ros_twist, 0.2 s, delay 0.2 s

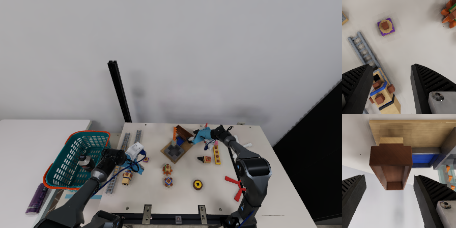R 469 -124 84, 47 49 -73, -72 70 0, 67. L 248 203 109, 30 -17 -94, -58 -81 -4, 49. Camera -87 36 853, 70 -2 -71, 1 -100 3

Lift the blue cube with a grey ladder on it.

right_twist: {linear: {x: 0.002, y: -0.003, z: 0.000}, angular: {x: 0.00, y: 0.00, z: 0.00}}
right_gripper: {position: 0.068}
left_twist: {linear: {x: -0.009, y: 0.042, z: -0.036}, angular: {x: -0.01, y: 0.09, z: 0.43}}
left_gripper: {position: 0.048}
